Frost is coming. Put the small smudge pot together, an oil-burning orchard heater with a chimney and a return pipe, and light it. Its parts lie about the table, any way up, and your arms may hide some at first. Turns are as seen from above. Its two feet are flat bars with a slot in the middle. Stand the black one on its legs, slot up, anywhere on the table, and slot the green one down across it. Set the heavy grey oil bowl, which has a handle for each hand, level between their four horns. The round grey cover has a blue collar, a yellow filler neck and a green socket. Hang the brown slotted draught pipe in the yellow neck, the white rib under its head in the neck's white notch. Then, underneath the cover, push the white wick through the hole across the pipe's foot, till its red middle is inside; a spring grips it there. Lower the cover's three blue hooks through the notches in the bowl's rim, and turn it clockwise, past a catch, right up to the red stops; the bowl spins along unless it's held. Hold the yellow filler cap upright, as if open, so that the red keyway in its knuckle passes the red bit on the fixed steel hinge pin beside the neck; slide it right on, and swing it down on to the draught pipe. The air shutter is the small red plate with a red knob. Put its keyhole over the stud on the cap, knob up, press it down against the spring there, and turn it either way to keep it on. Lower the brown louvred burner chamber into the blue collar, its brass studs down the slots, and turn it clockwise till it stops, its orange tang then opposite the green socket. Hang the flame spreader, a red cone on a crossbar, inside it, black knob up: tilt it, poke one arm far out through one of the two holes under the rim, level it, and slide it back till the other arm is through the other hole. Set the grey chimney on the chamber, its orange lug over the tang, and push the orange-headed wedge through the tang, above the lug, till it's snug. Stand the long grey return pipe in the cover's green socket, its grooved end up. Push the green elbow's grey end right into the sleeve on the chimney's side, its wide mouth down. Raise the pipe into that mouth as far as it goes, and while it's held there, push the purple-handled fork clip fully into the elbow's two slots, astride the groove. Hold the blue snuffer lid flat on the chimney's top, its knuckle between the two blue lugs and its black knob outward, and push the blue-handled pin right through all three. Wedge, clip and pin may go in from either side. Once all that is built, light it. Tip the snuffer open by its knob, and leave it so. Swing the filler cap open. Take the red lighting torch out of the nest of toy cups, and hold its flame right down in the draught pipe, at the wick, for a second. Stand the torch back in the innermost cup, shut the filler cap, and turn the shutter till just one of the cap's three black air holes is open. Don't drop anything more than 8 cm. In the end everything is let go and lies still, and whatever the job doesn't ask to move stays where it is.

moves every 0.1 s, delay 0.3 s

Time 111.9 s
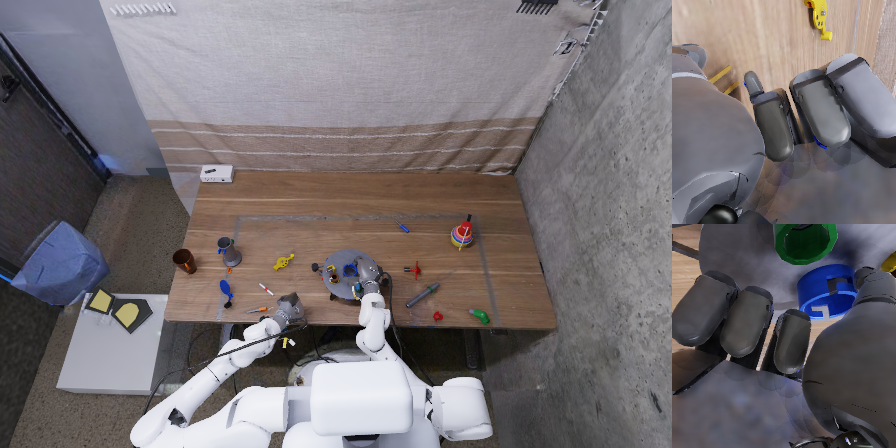C557 R506823404458586528444500417051e564803284 L445839374445571544561498579037e387762266

L496503511502500504500
L494503513504500505500
L493504513504500504500
L495504510502500503500
L496502509502500503500
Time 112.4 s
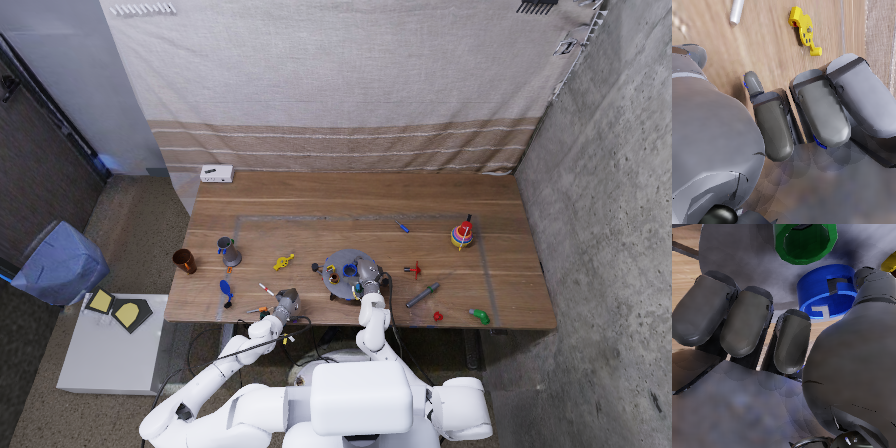C557 R506823404458586528444500417051e564803284 L440842383437560551562499578037e390766270

L496501508502500503500
L496502506502500503500
L496502507502500502500
L497502507502500502500
L498500505
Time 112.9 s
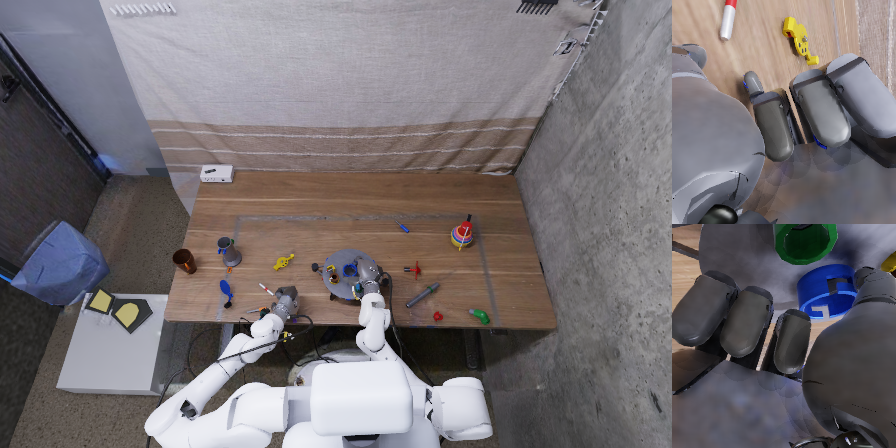C557 R506823404458586528444500417051e564803284 L438844387434553553563500578037e391769272

L500499502
L499499502
L499499502
hold
hold
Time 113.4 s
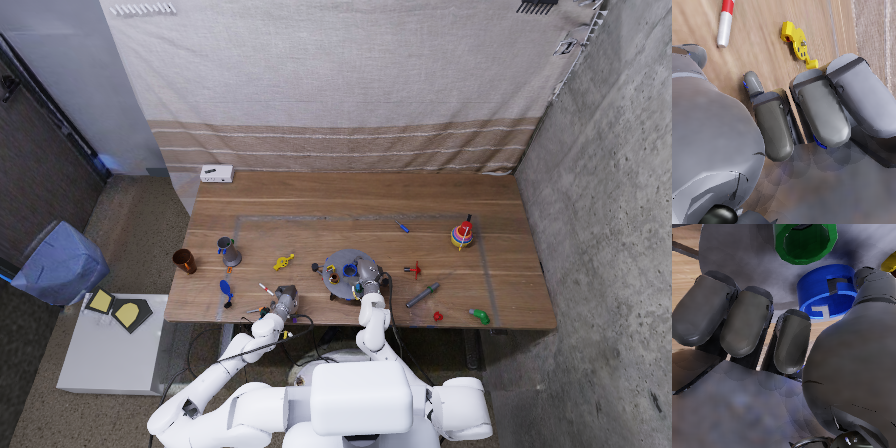C557 R506823404458586528444500417051e564803284 L437844389433551554563500578037e392770272

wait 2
L494504505500500500488
L487509511500500500488
L484510512500500500494
L486509511
L489507509
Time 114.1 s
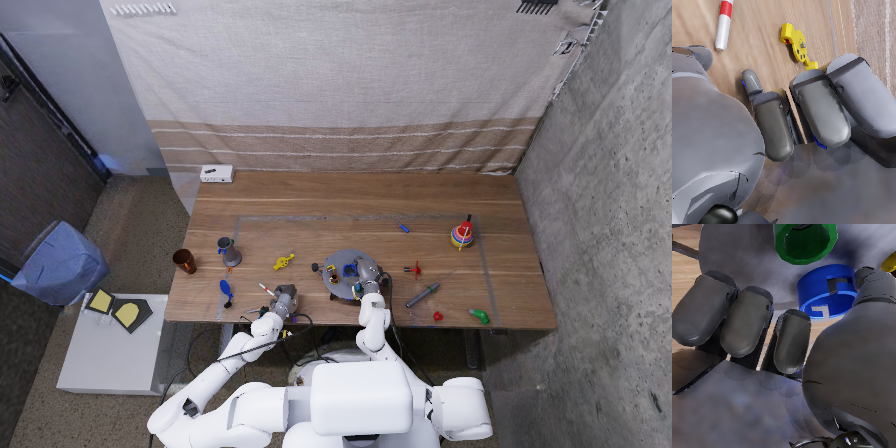C557 R506823404458586528444500417051e564803284 L435845390433551555563500577026e392770273

L490507507
L500500500500500500500
L500500500
L502500496
L503499496
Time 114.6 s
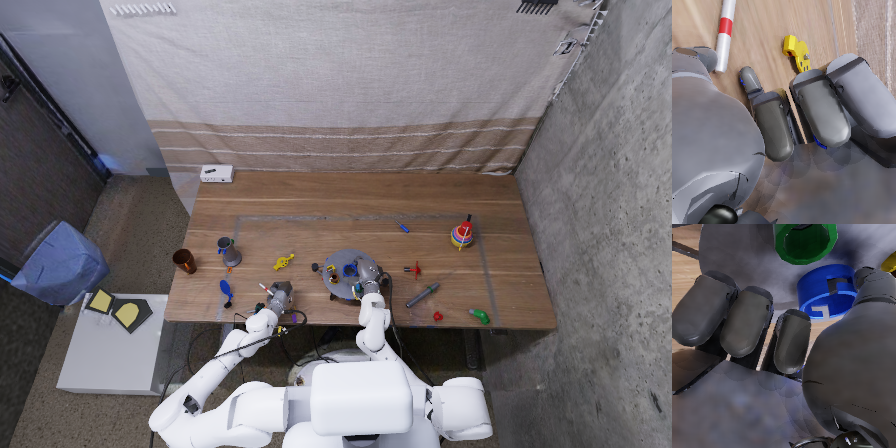C557 R506823404458586528444500417051e564803284 L432847394434551556564498577022e392771274

L503499498
hold
hold
L499501499500501500511
L499501499500501500511
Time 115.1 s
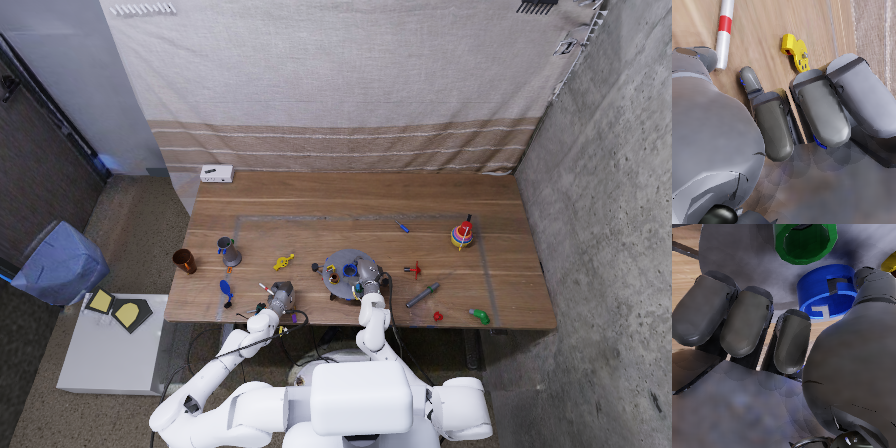C557 R506823404458586528444500417051e564803284 L433847394434551555564498577022e392771274

L498500499500500500505
hold
hold
hold
L507495494
L514490489
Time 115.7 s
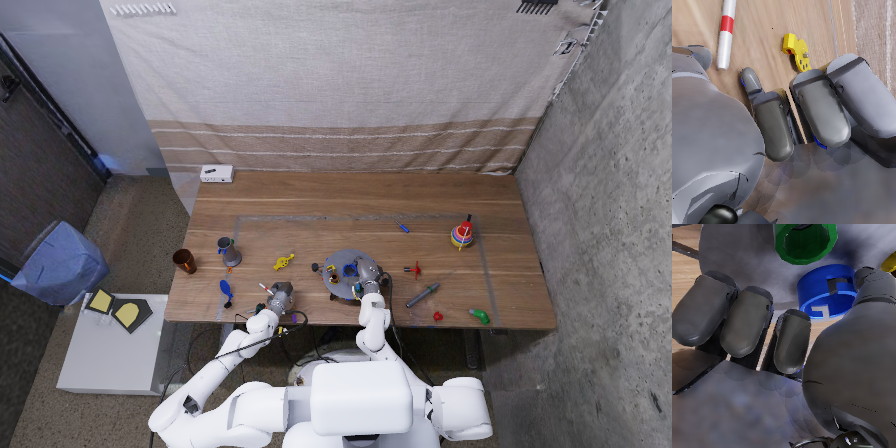C557 R506823404458586528444500417051e564803284 L433847393434551556564498577029e392771274

L519488486
L518488485
L511493490
L505498496
hold
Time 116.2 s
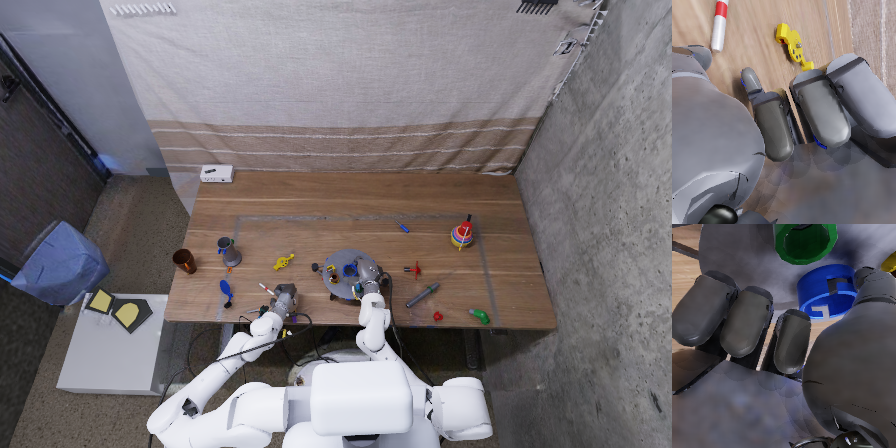C557 R506823404458586528444500417051e564803284 L437843390434551556564498577029e392770273

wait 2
L499502501499499500500
L497503502499498501500
L496504504
L496505504500498500500
L497504504
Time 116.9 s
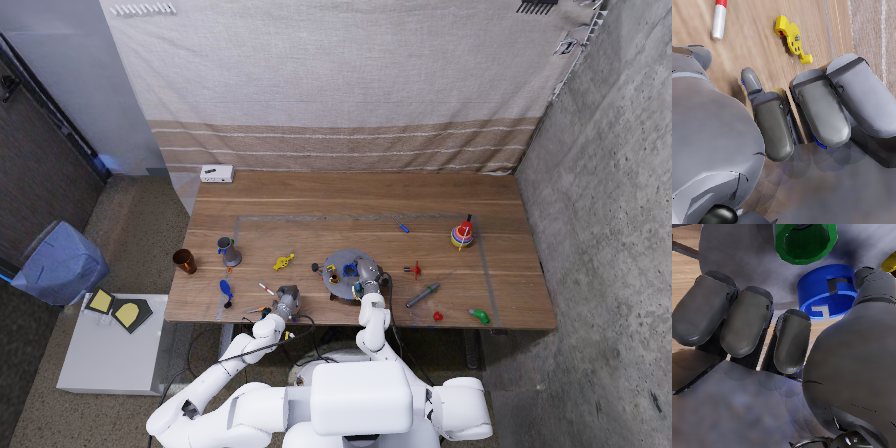C557 R506823404458586528444500417051e564803284 L439843388434551555563499577029e391770272

L499501503
hold
hold
hold
L494505506500500500493
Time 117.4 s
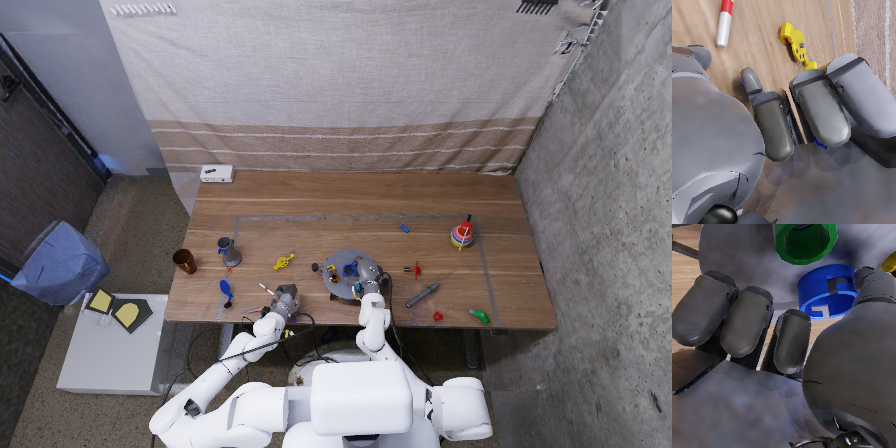C557 R506823404458586528444500417051e564803284 L437844389432551553561500579029e392771273

L487510512500500500493
L484510513500500501495
L486509512
L490507509
L490507507
L500500500
L500500500500500500500
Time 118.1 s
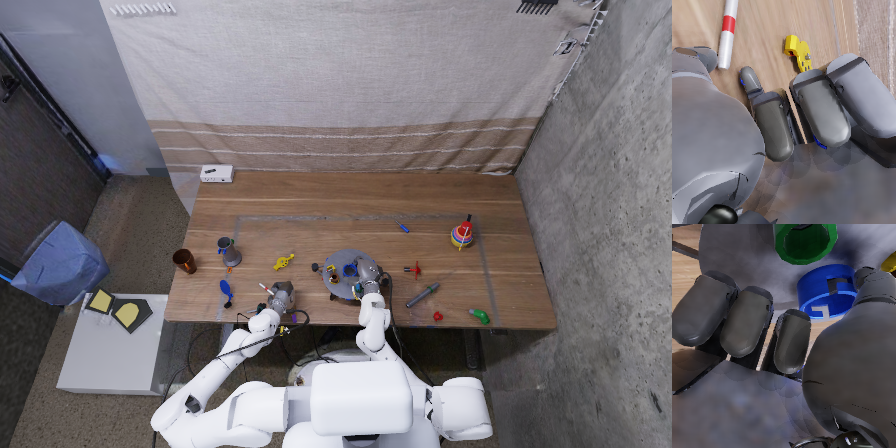C557 R506823404458586528444500417051e564803284 L433847394433551554562499578022e393772275

L504500494
L504499495
L503500497
hold
hold
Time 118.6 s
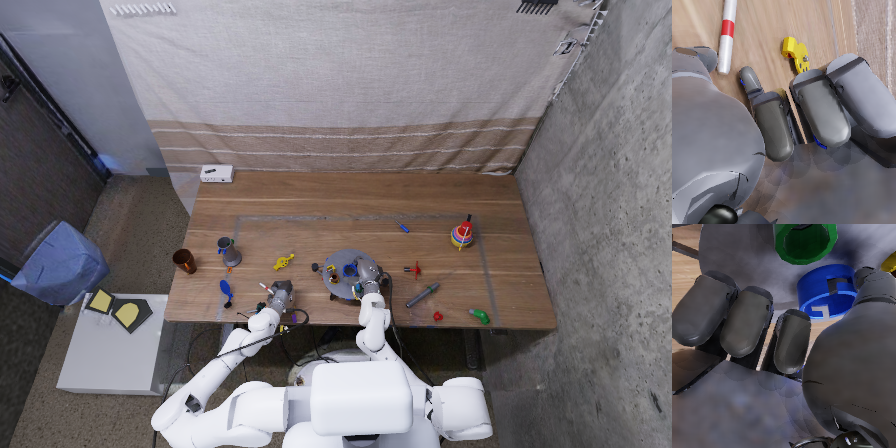C557 R506823404458586528444500417051e564803284 L433847394433551554562499578022e393772275

L500500499500500500511
L500500499500500500511
L500500500500500500505
hold
hold
hold
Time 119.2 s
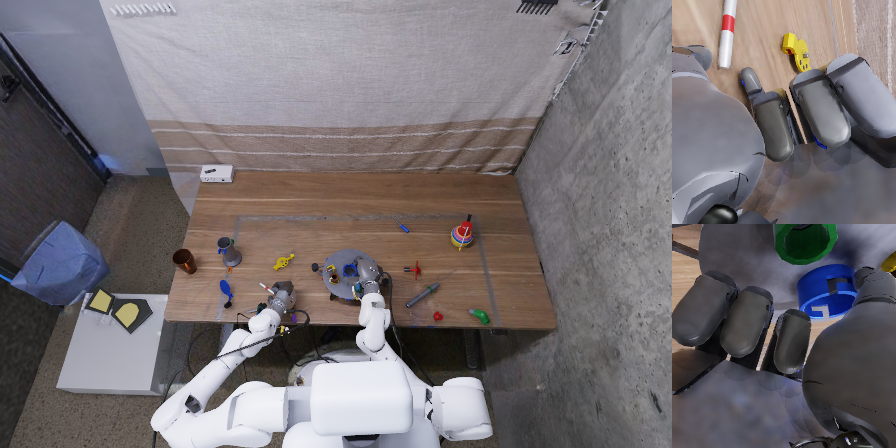C557 R506823404458586528444500417051e564803284 L433847394433551554563499578029e393772274

L506495494
L513490489
L519487486
L519487486
L512492492
L505497498
L500499500
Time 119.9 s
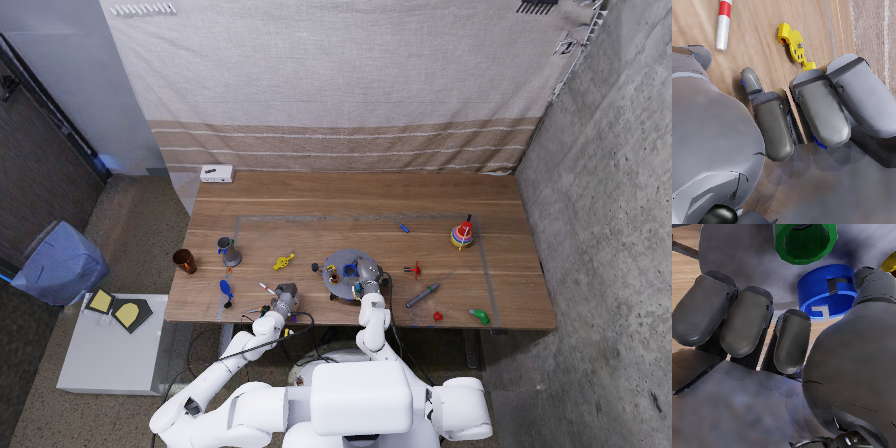C557 R506823404458586528444500417051e564803284 L438844390433551554562499578030e392772273

hold
L499502501504499505500
L499505502506498509500
L503510499505498508500
L503509501506498507500
L502509502506498507500
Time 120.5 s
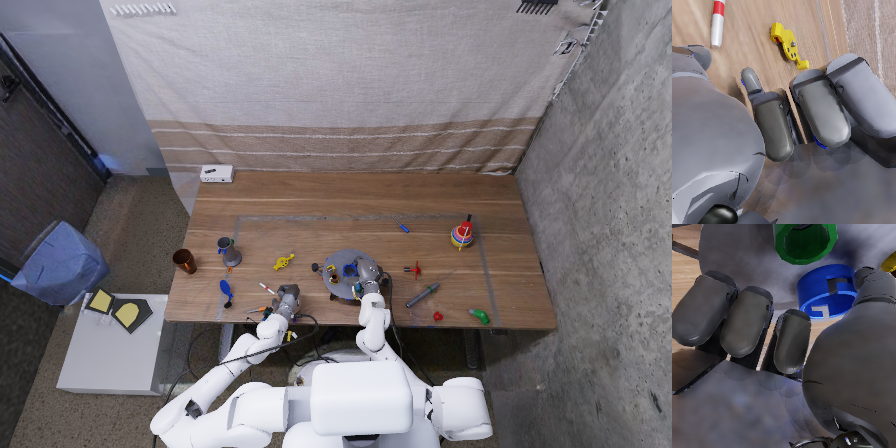C557 R506823404458586528444500417051e564803284 L438842389430545555562500579030e393773272

L502510501506499508500
L502507500504499505500
L502505499
L502501500
hold
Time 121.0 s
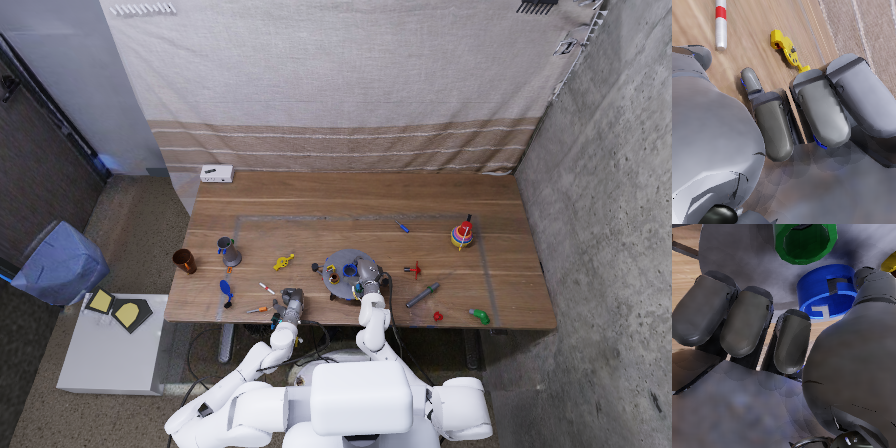C557 R506823404458586528444500417051e564803284 L438846390422528557559500581030e399780272

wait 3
L493504507500501500493
L485506513500501500493
L480508513499500501494
L500500500500500500500
L500500500500500500500
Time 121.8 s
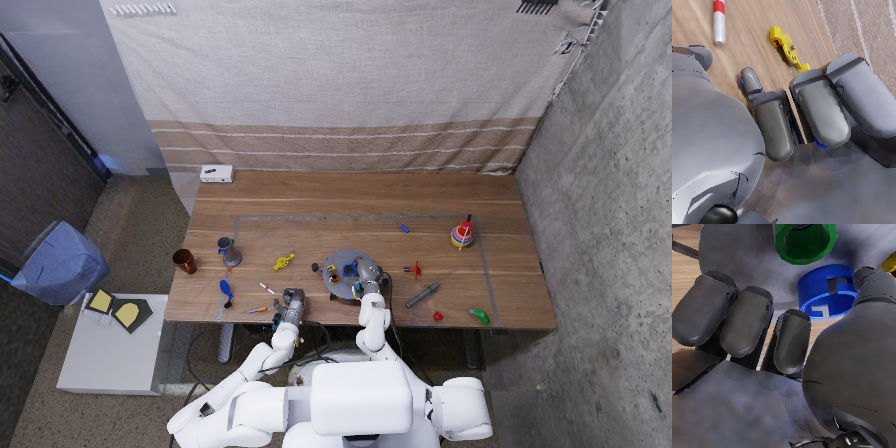C557 R506823404458586528444500417051e564803284 L439847391423527558560499580027e400781272

L505500493
L504499494
L503499497
hold
hold
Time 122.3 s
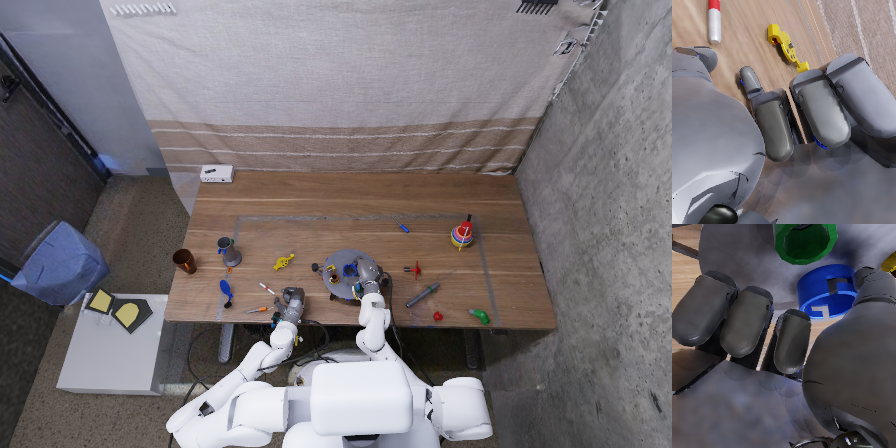C557 R506823404458586528444500417051e564803284 L439847391424529559561499579022e400780272

hold
L500499500500500500511
L500499500500500500511
L500499500500500500505
hold
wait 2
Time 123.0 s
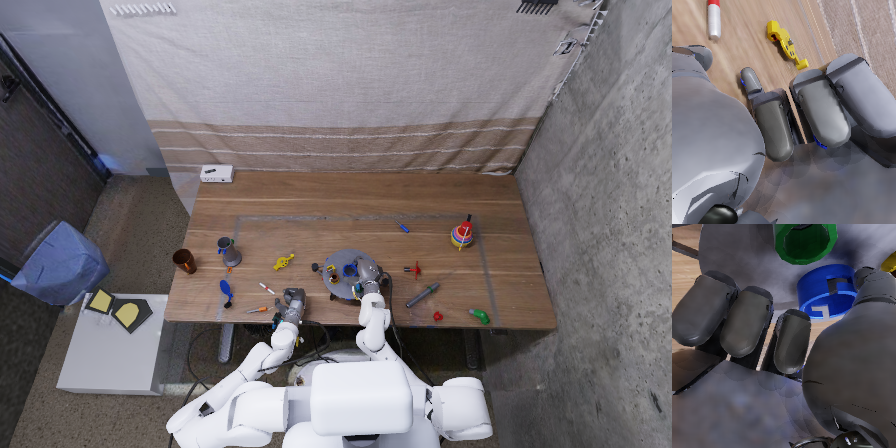C557 R506823404458586528444500417051e564803284 L440847391424529559561499579029e400780272

L505497495
L510496492
L513496491
L509498494
L508499494
L507499494
L508499494
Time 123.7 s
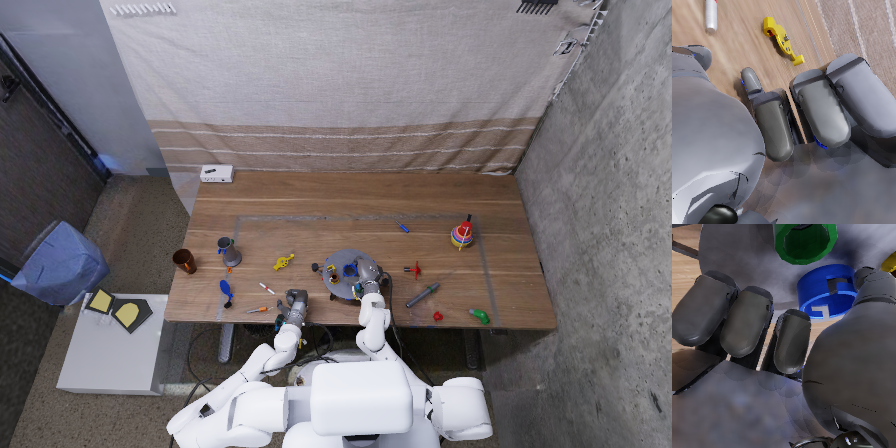C557 R506823404458586528444500417051e564803284 L443845389424529559561499579029e400781271

L507499495
L507498495
L508498494
L506499496
L504501498
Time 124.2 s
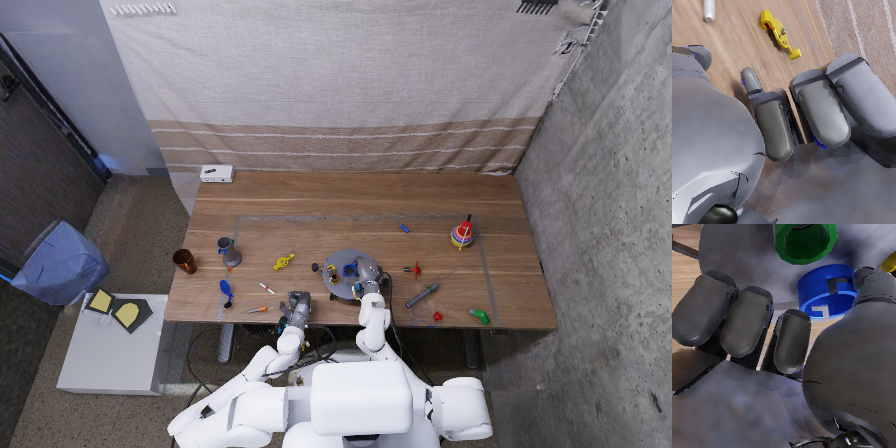C557 R506823404458586528444500417051e564803284 L446844386424528559561499579029e401781270

hold
hold
hold
hold
hold
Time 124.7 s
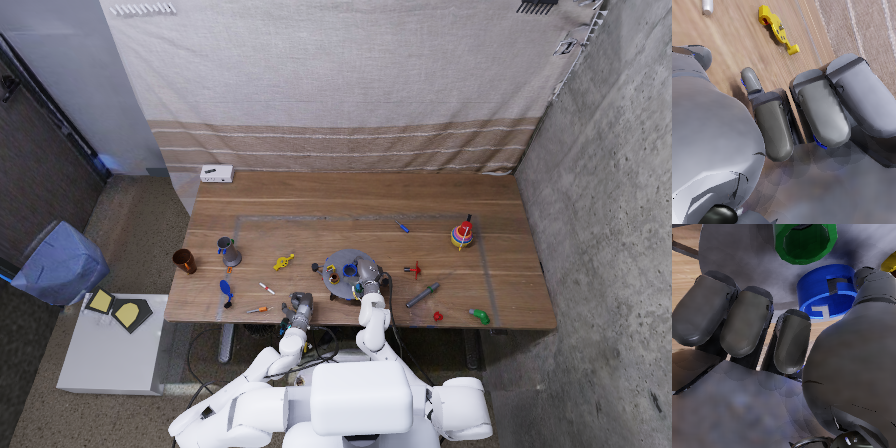C557 R506823404458586528444500417051e564803284 L447844385424529559561499579029e401781270

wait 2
L492502504500499501500
L485504508
L483503510
L485501509501499501500
L488501508
L491500507500499501500
L492499506
L493500506
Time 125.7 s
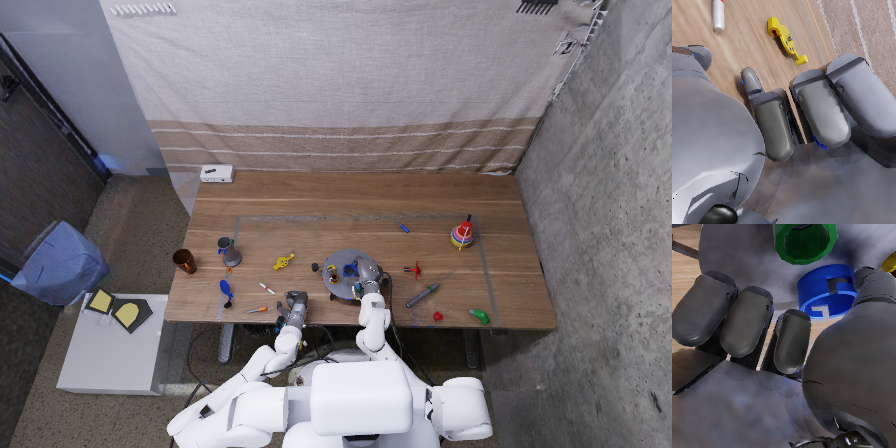C557 R506823404458586528444500417051e564803284 L442846388423528558560500580029e400781271

L492501505
L492500505501499501500
L493500504
L497500502
hold
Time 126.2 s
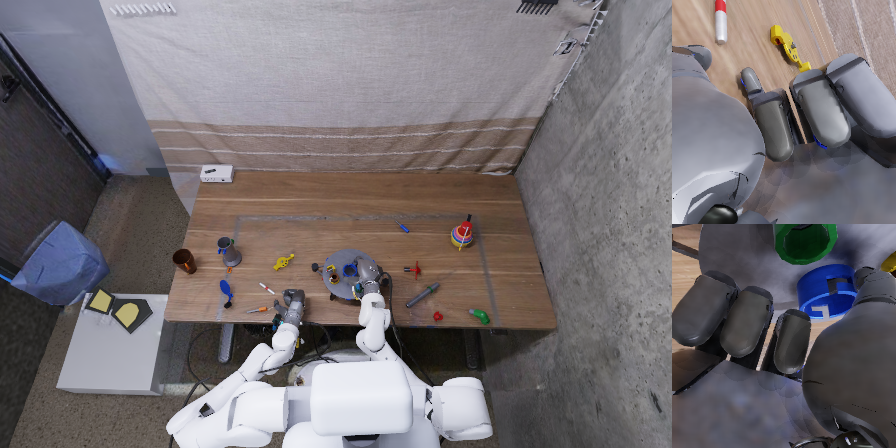C557 R506823404458586528444500417051e564803284 L439847390423527557559500580029e400780271

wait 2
L492503507500500500493
L485506512500500499493
L481508513499499500494
L500500500500500500500
L500500500500500500500
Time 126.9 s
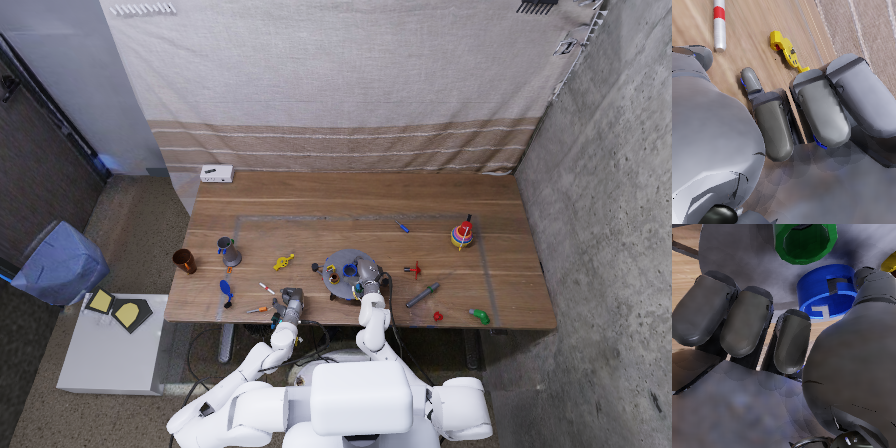C557 R506823404458586528444500417051e564803284 L437846391422526557559500581027e400780272

L505501499
L504499498
L503499498
L502500499
hold
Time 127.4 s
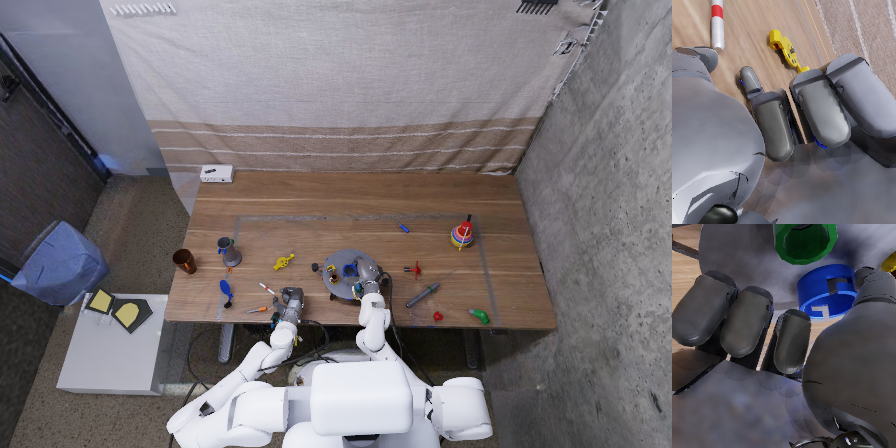C557 R506823404458586528444500417051e564803284 L438847392423527558560499580021e400780272

hold
hold
hold
L501500499500500500512
L501500499500500500512
L500500500500500500505
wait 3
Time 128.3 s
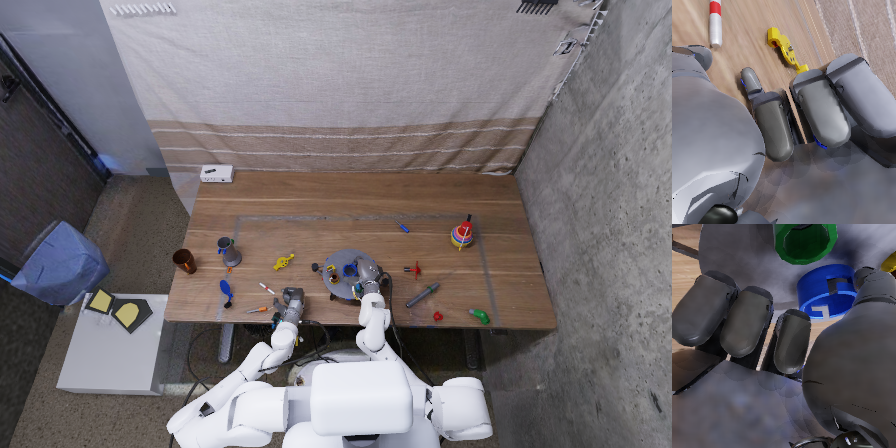C557 R506823404458587528444500417051e564803284 L439846391423527558560499580029e400781272

L506498495
L511496492
L514496490
L508498494
L506499495
L506499495
L508498494
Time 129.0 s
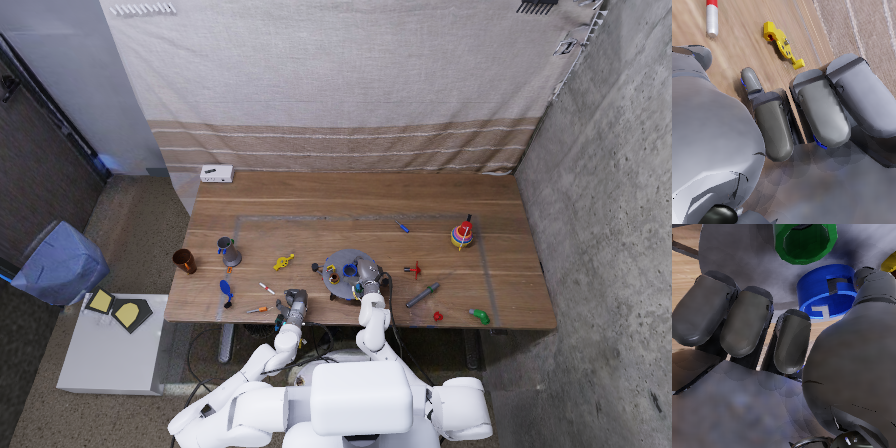C557 R506823404458586528444500417051e564803284 L442845389423527558560499580029e401781271

L507498495
L507498495
L506498495
L505499496
L502500498
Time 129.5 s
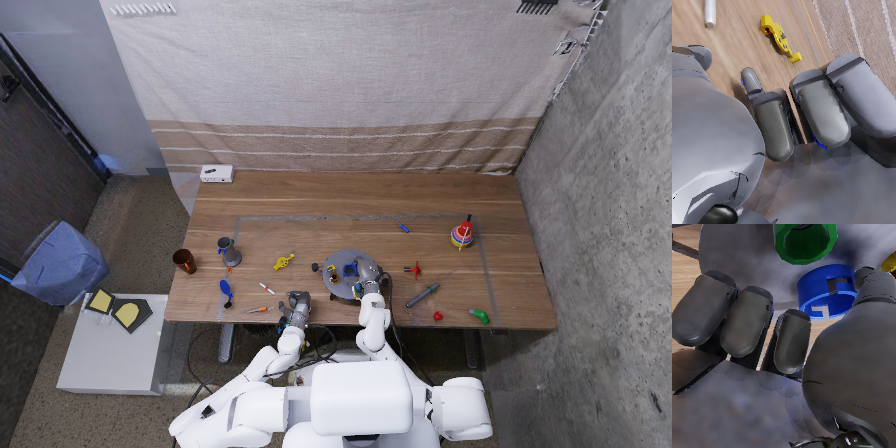C557 R506823404458587528444500417051e564803284 L445844387423527558560499580029e401782270

hold
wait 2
L494499504496500495500
L489499507493499492500
L483493512495499493500
L489493509498500496500
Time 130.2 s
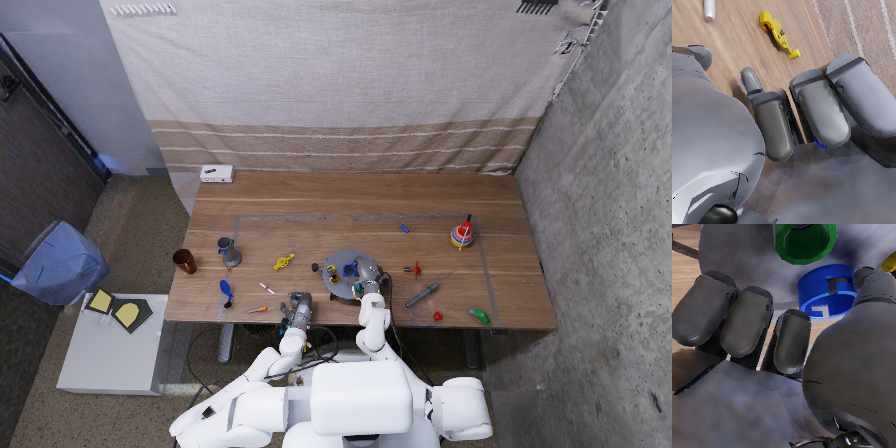C557 R506823404458587528444500417051e564803284 L446844385424529558560499580029e401781270

L490494507498499497500
L493499504496499496500
L492497507497500496500
L492496507497500496500
L490496507497499497500
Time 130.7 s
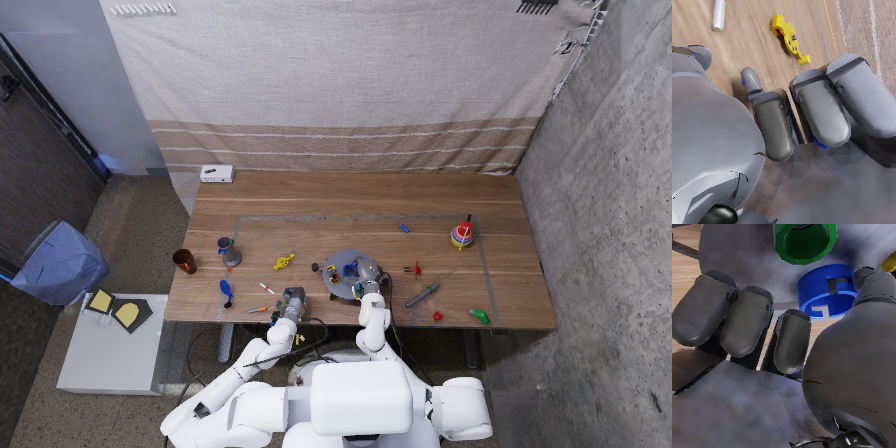C557 R506823404458587528444500417051e564803284 L442844388427543553559500581029e397777272

L490496508498499497500
L493496507
L495497504
L498498502
L498499502
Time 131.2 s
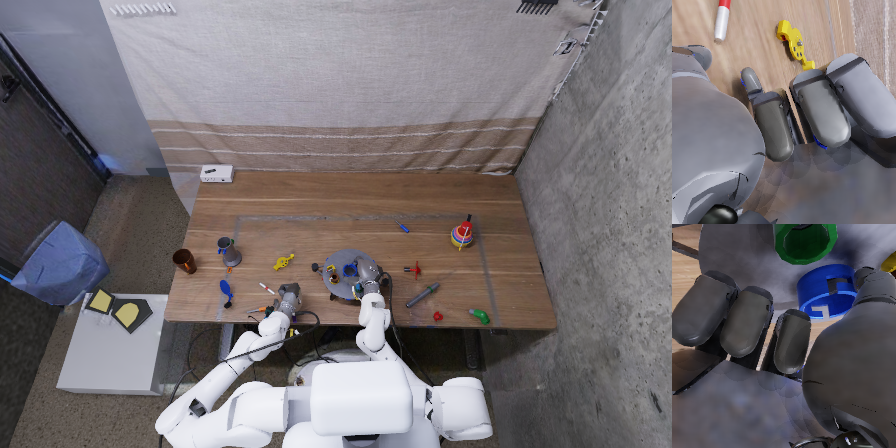C557 R506823404458587528444500417051e564803284 L439843390430550551559500581029e395775273

L499499501
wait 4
L493504506499500500493
L485509511499501500493
L482509513500500500495
L484508512
L488506509
L491506507
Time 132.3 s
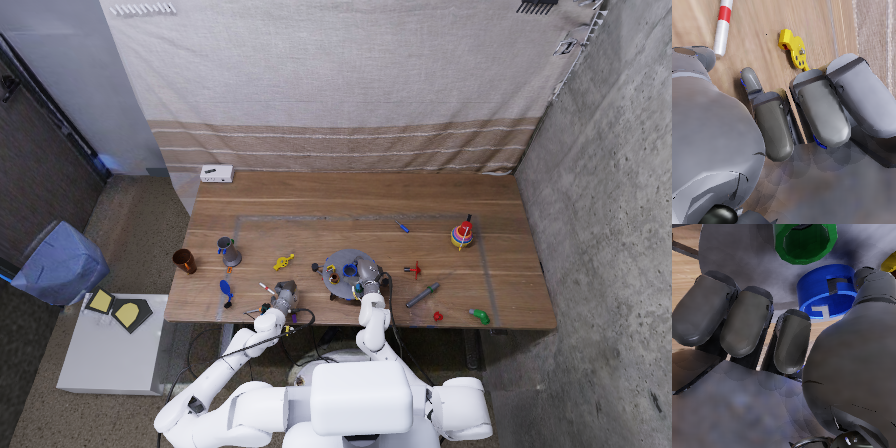C557 R506823404458587528444500417051e564803284 L435845393431551551559500581024e394774274

L496504504500500500479
L499501502500500500479
hold
hold
hold
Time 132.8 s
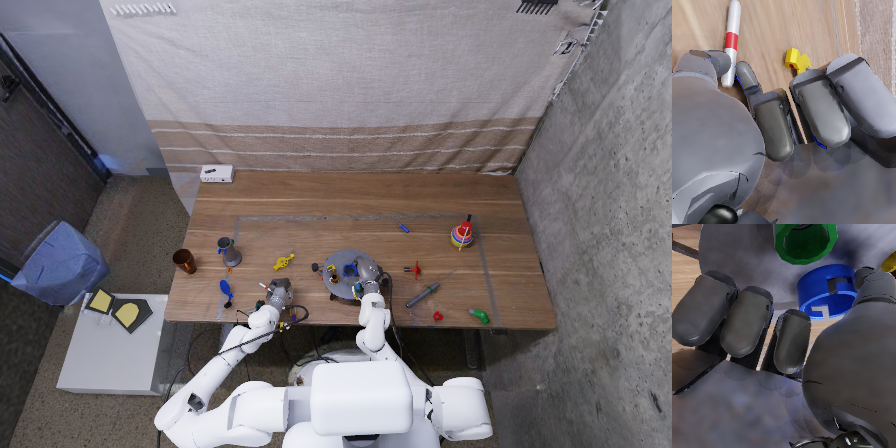C557 R506823404458587528444500417051e564803284 L430848396430551550559500581003e394774276

L501492500
L501484499
L499478501
L499478500
L499478500
L499478500
L499487500
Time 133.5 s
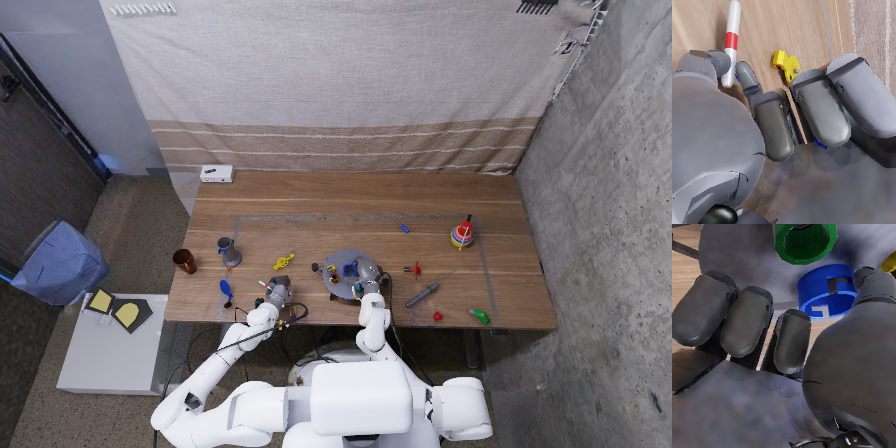C557 R506823404458587528444500417051e564803284 L430842396431552550559500581003e392772276

L499495500
hold
hold
hold
L500500499500500500532
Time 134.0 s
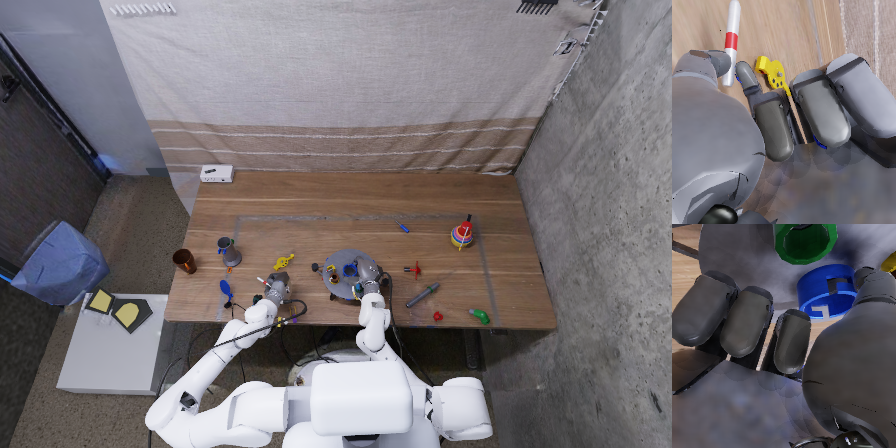C557 R506823404458587528444500417051e564803284 L430835396431551551559500581003e390769276

L500500499500500500532
L500500500500500500517
hold
hold
hold
hold
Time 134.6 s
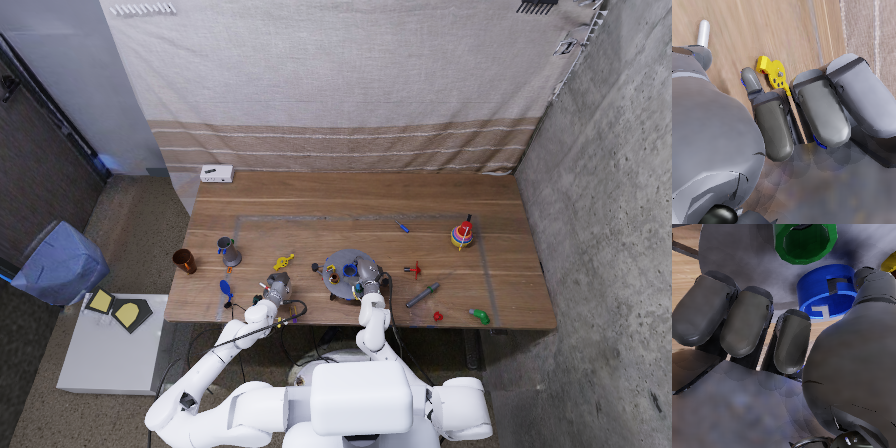C557 R506823404458587528444500417051e564803284 L430835396431551550559500581029e390768276

L507495495
L514490490
L519488487
L518488486
L512493491
L505498497
hold
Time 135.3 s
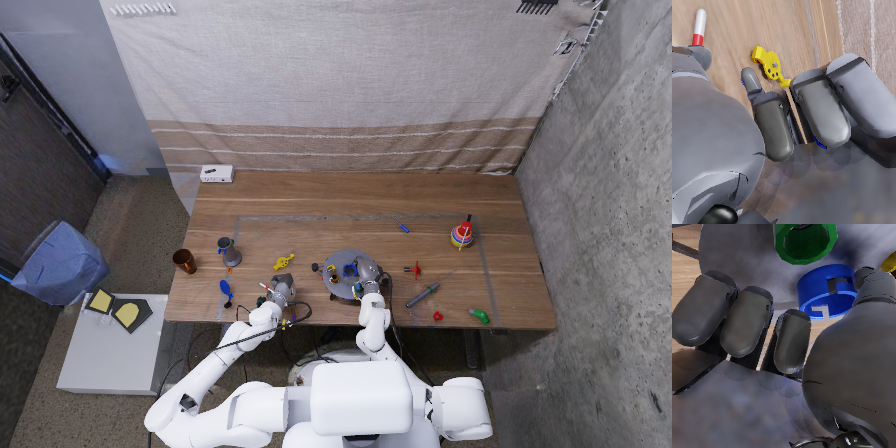C557 R506823404458587528444500417051e564803284 L435831392430551550558500581029e390768275

hold
L499506501496500494500
L498511502491499488500
L492511505490498487495
L491508509491498487495
L492504508496499493500
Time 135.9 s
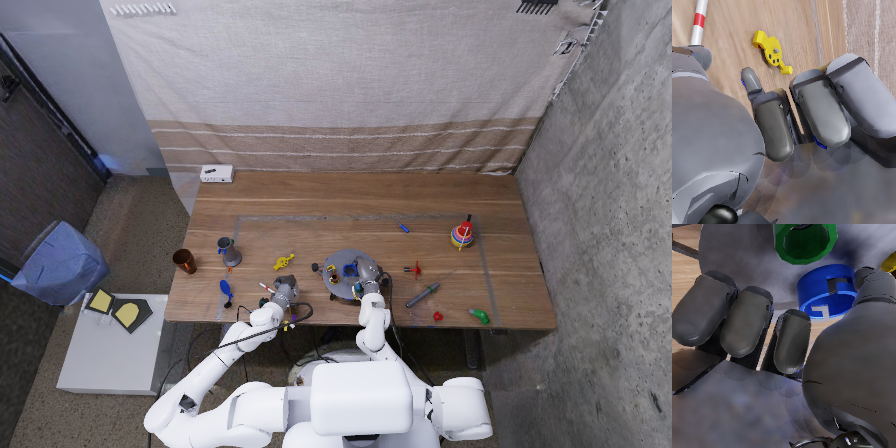C557 R506823404458587528444500417051e564803284 L438832390435558548559500581029e390768275

L492503507496499495500
L497507504494499492500
L494505506494499492500
L495502505497499495500
L496502505498499496500
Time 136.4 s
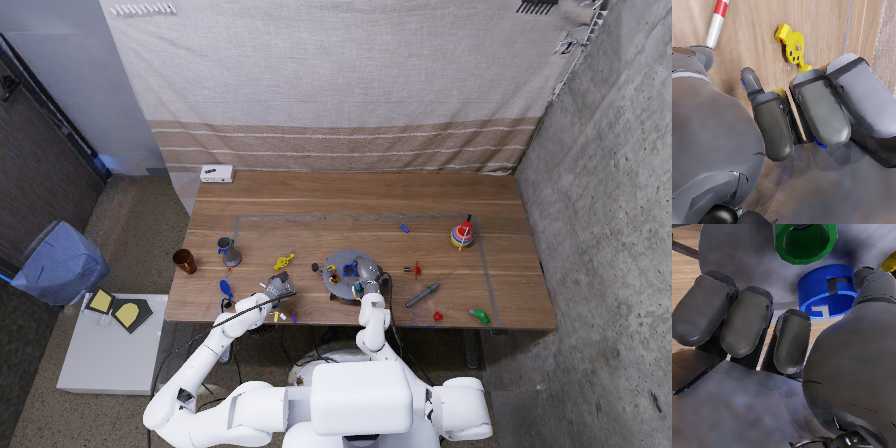C557 R506823404458587528444500417051e564803284 L436837392446576538558500582027e390767278

L498505504496499494500
L497506504495499493500
L497505504495499493500
L498503503497500496500
L499501502
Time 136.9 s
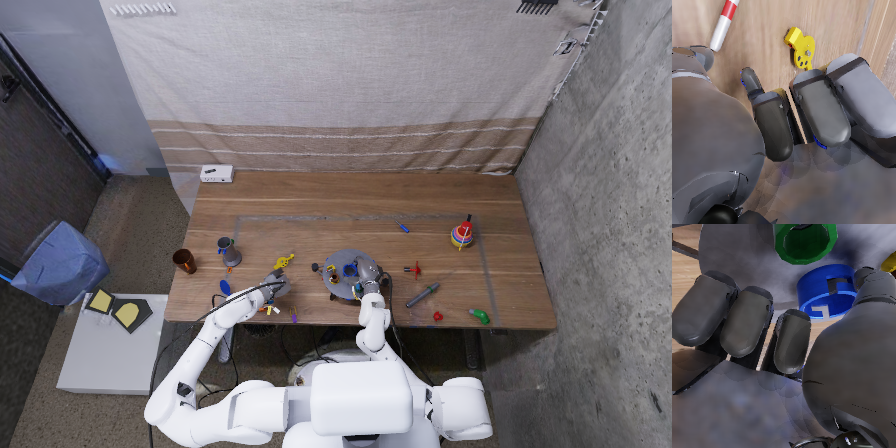C557 R506823404458587528444500417051e564803284 L435840393455584531557500582027e390767281

hold
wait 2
L498507502
L495512504
L494512503
L496509503
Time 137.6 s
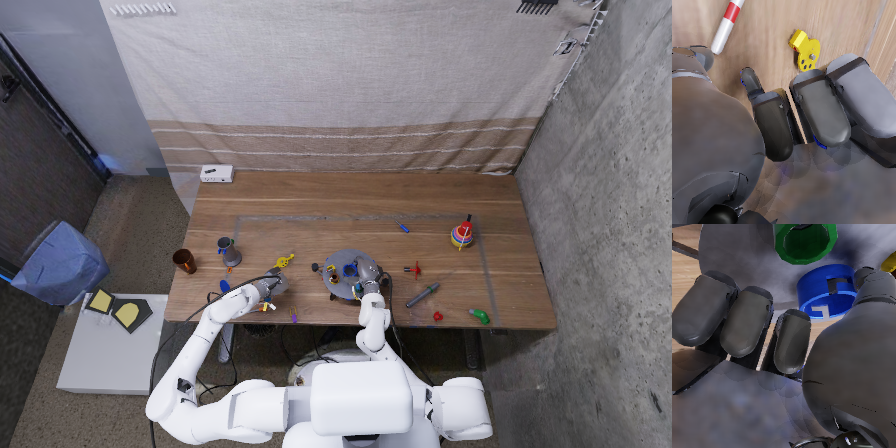C557 R506823404458587528444500417051e564803284 L434841394459587528556500583027e390767283

L497508503
L497508503500499500500
L498506502
L498506502501499500495
L497506503501500500495
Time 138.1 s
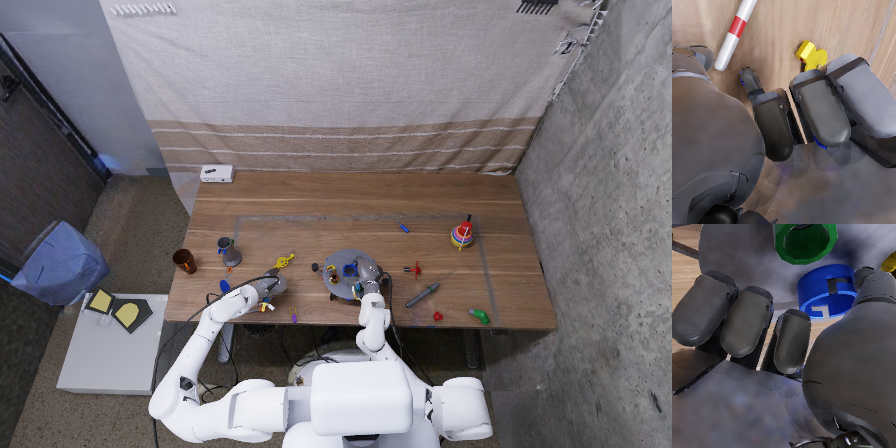C557 R506823404458587528444500417051e564803284 L432846395459587528556500583027e391769284

L497506501
L498504500
L498503500
L498503499
L498504499
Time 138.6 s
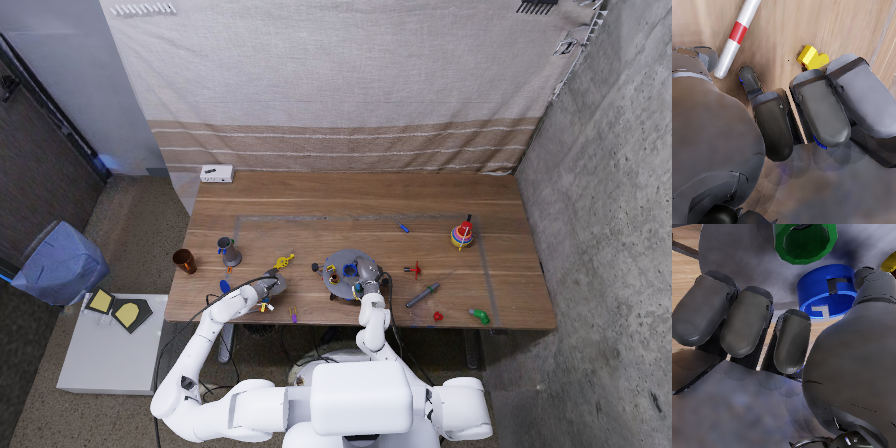C557 R506823404458587528444500417051e564803284 L432847396460587528556499583021e391770285

L498503499
L498503499
L498503499
L498503499
L498503499
L498503499
L498503499
L498503499
L498503499
L498503499499499501479
L498503499499499501479
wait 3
L499493500
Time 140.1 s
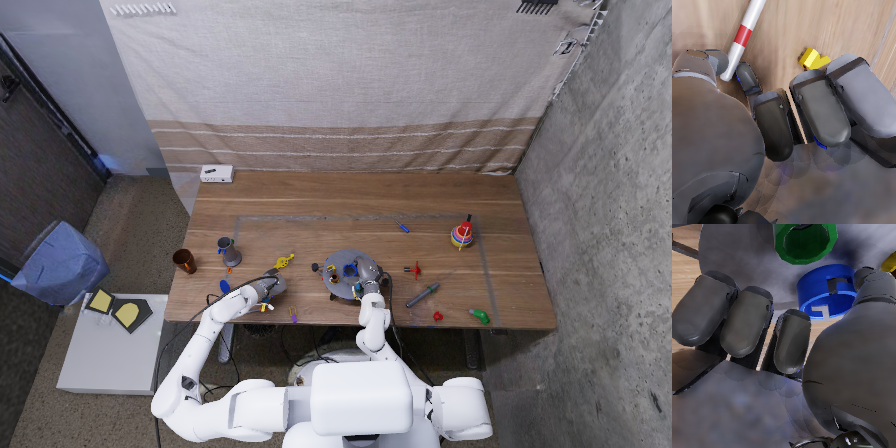C557 R506823404458587528444500417051e564803284 L431848396459587528556500583007e392770285

L499485500
L500478501
L500476502
L500476501
L499476501
L499485501
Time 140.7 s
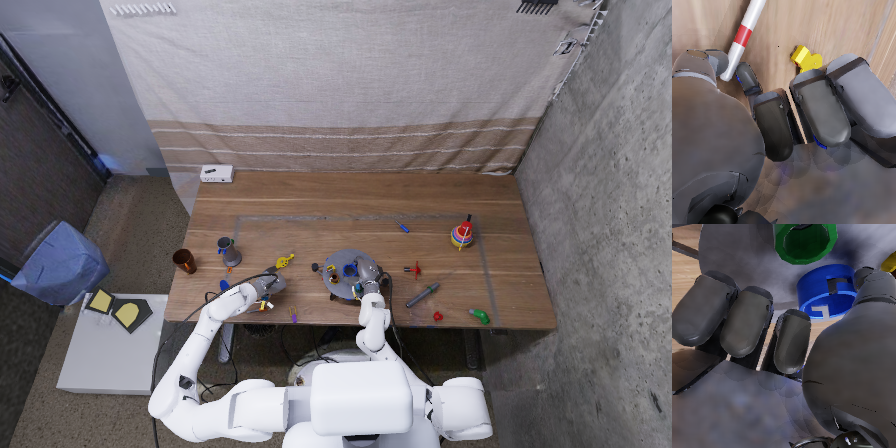C557 R506823404458587528444500417051e564803284 L431843396459587527555500583007e390768285

L499493501
L500498500
L500498500
L500497500
L500497500
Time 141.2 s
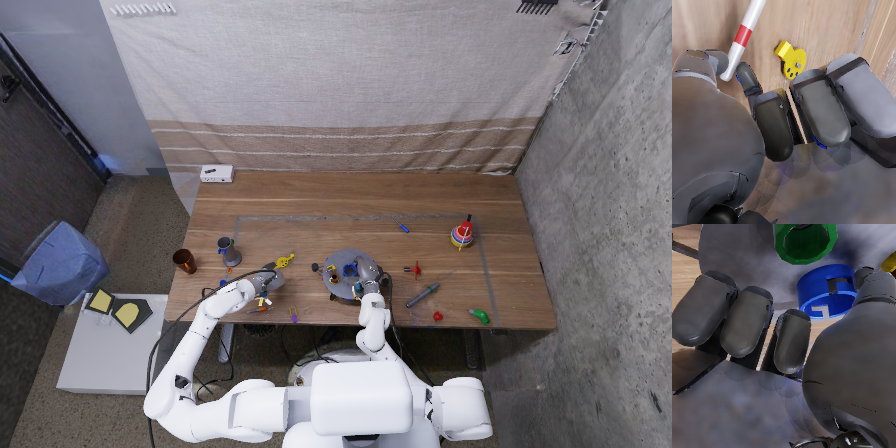C557 R506823404458587528444500417051e564803284 L431837396459587527555500583007e389765285

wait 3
R500486500 L506495503497496494496
R500472500 L511490506493493488496
R498462503502498504490 L511485510492491487496
R497461506503497507490 L510485512492490487496
R501468509505494510490 L511485511492490486496
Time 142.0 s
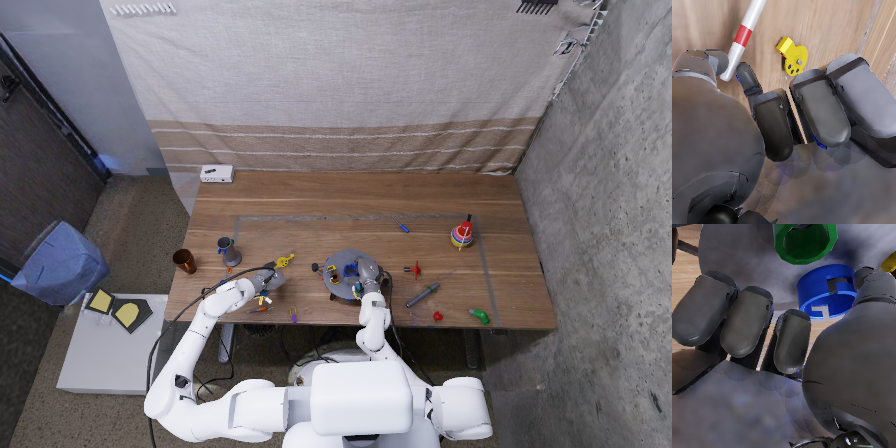C557 R507821404459587527444499417051e565803285 L433835396464590522553500585007e389766286

R502472513507492514490 L511486511491490486496
R507479514508493514490 L511486511491490486496
R509482515508494514490 L512486511492491486496
R508486514508493514490 L511487510492491487496
R509489515508493513490 L511487510491490487496
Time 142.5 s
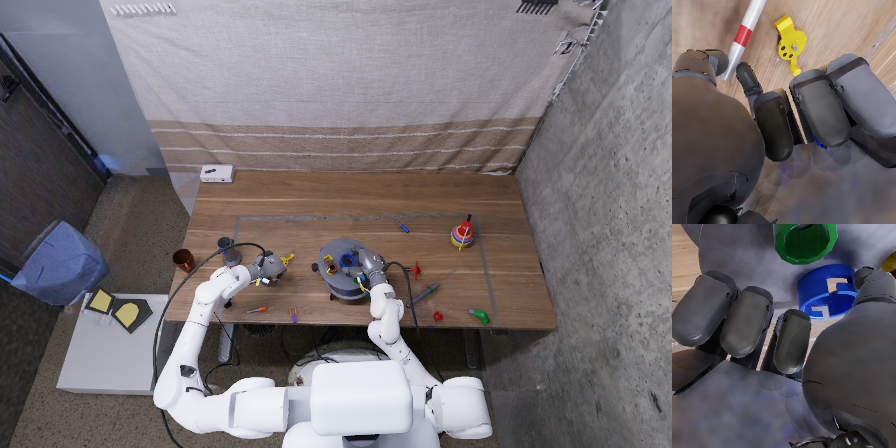C557 R504806407441576526454495411051e569803287 L438828400486599502537503593007e392769292

R509491515507493513490 L512487510491490486496
R508491515506493514490 L513487510492490486496
R507491515506493514490 L512487509491490486496
R506490515507493514490 L512486509491490486496
R505494510505496508490 L511486510492490486496
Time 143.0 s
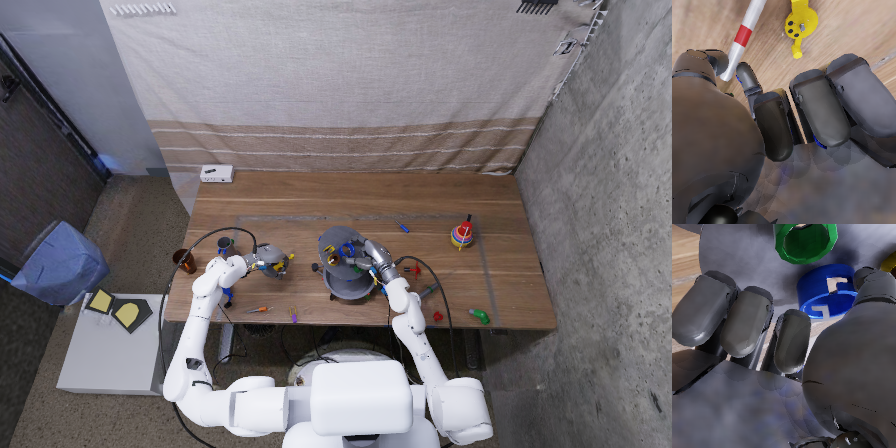C557 R504799413419553523470496405051e575802284 L444821404512598486523511597007e396772297

R504500505 L512486510492491486496
L512486509491490486496
R499496500 L512486509491490486496
R499496500 L512486508491491486496
R499497500 L513486508491491486496
